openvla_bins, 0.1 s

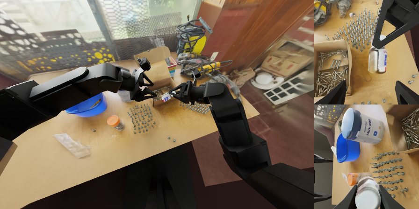R 71 -51 406, -78 -9 61, 56 32 76, 26. L -19 -63 376, 78 13 61, 23 84 -49, 59. Base. Camera 568, 1 -50 -87

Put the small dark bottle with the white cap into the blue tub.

128 128 128 128 128 128 0 131 128 129 129 129 129 154 128 128 128
